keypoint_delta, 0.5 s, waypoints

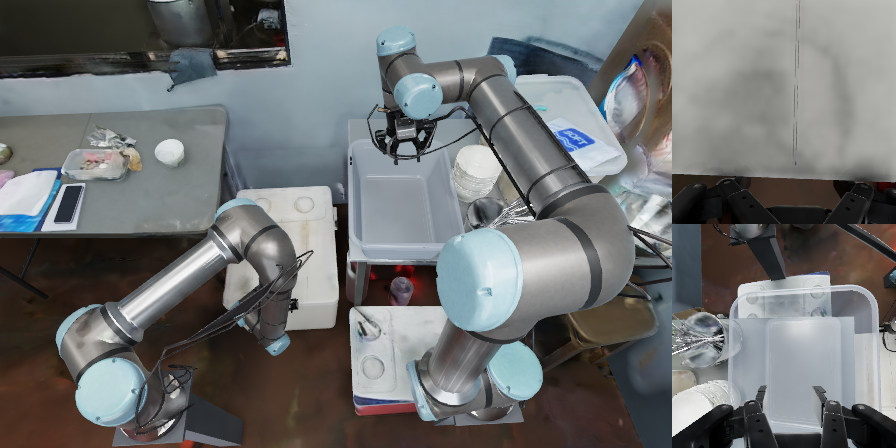R 175 716 668, 21 98 -7, -98 21 1, 50. L -232 1456 543, -3 100 7, 100 2 5, 87. Camera 1799, -1 84 55, 100 1 0

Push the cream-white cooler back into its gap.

R500500500496501500504499500 L502497493504500503495501502
